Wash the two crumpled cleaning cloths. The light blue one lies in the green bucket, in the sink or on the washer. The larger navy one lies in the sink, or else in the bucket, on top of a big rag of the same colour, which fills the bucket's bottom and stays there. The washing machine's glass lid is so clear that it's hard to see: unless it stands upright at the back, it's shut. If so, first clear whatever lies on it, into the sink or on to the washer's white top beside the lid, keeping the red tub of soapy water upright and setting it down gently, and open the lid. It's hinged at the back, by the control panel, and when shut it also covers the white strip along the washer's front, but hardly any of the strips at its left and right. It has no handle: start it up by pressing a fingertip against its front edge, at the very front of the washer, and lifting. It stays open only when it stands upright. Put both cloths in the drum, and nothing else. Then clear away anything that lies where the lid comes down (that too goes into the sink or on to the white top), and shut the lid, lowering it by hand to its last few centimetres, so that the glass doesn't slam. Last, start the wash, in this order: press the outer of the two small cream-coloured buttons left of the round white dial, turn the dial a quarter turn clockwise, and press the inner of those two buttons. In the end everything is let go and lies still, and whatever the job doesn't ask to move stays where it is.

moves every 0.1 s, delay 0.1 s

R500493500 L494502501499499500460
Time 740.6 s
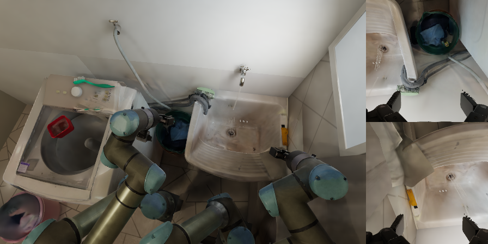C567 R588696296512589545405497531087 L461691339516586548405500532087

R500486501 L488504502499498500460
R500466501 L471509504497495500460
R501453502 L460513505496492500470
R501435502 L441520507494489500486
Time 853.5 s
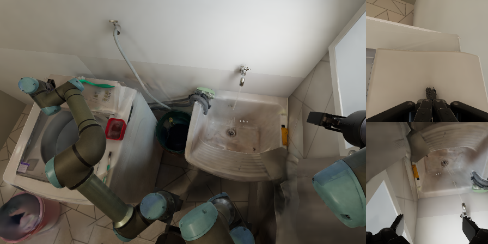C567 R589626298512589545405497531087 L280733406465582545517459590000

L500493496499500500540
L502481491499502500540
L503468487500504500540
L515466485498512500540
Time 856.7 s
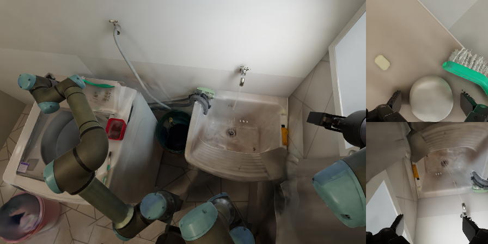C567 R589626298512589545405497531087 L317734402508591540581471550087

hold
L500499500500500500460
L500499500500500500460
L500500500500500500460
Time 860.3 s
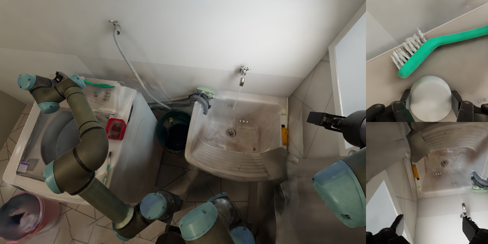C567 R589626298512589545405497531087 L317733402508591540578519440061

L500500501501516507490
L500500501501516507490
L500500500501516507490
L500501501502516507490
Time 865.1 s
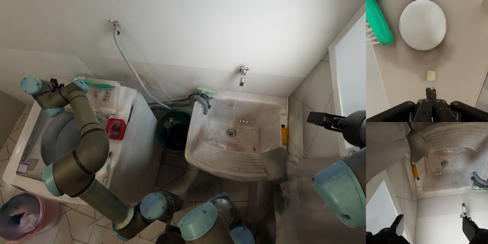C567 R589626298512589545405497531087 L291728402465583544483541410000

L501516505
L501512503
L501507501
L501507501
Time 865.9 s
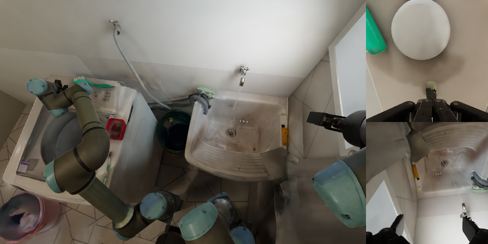C567 R589626298512589545405497531087 L292732403465583544483541410000

L501506501
L501505501
L500505500
L500504500
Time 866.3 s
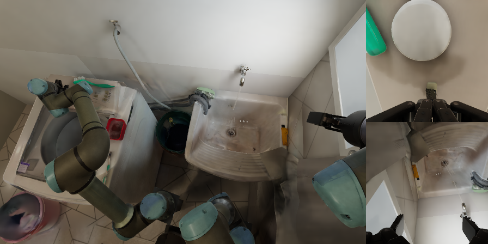C567 R589626298512589545405497531087 L292733403465583544483541410000

L500504500
L500503500
L500503500
L500502500
L500502500
L500502500
L500502500
L500502500
L500502500
L500502500
L500502500
L500502500
L500496497500500500540
L500489494500500500540
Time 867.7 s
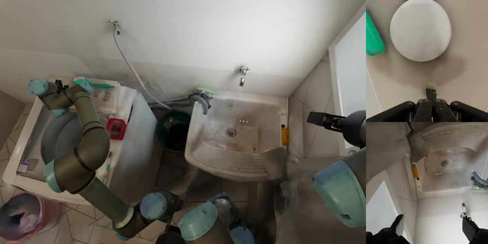C567 R589626298512589545405497531087 L292733403465583544483541410000

L499472487500500500540
L497456482500500500540
L496446478500500501540
L496447478500500501540
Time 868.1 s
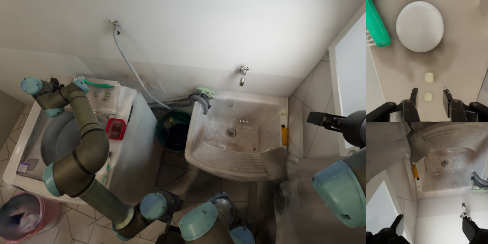C567 R589626298512589545405497531087 L291722398466584543484540410053

L497458483501500501534
L497469488501500500521
L499484495501500500508
L499490497
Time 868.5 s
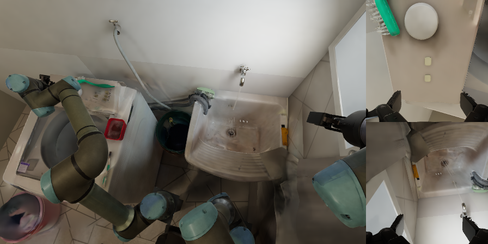C567 R589626298512589545405497531087 L291711393466583543484540410087

L500495499
L500495499
L500496499
L500495499
L500496500
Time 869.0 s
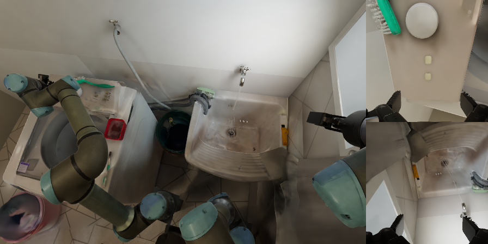C567 R589626298512589545405497531087 L291710393465583543484540410087

L500498500
hold
hold
hold
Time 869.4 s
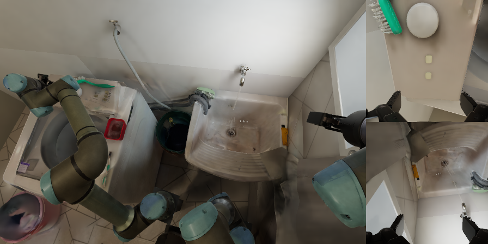C567 R589626298512589545405497531087 L291710393465583544484540410087

hold
hold
hold
hold
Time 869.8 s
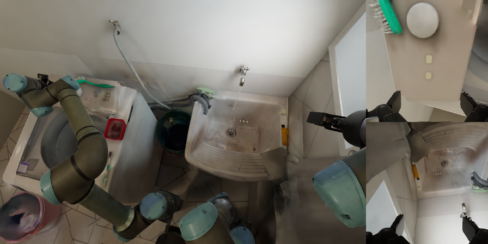C567 R589626298512589545405497531087 L291710393465583544484540410087

hold
hold
hold
hold
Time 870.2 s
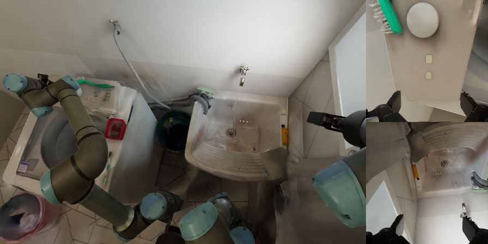C567 R589626298512589545405497531087 L291710393465583544484540410087

hold
hold
hold
hold
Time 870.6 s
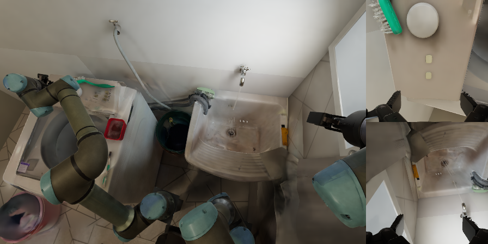C567 R589626298512589545405497531087 L291710393465583544484540410087

done
